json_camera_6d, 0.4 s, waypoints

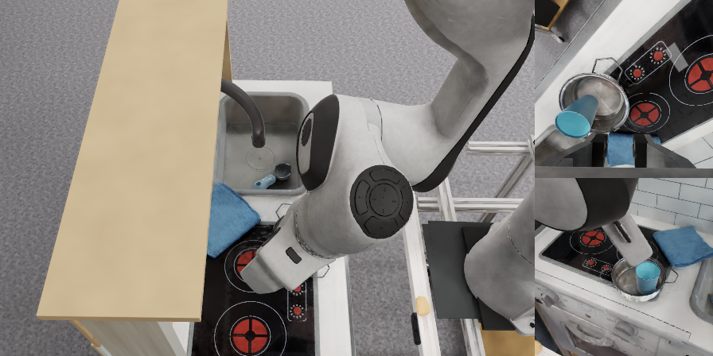R 30 90 767, -29 24 93, -69 62 -37, 22. Camera 783, 0 -55 -84
{"arm": {"position": [0.030, 0.090, 0.767], "rotation": [0.662, 0.749, 0.013, -0.692, 0.617, -0.375], "gripper": 0.022}}

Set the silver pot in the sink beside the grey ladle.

{"arm": {"position": [0.034, 0.108, 0.770], "rotation": [0.770, 0.636, -0.046, -0.590, 0.683, -0.430], "gripper": 0.024}}
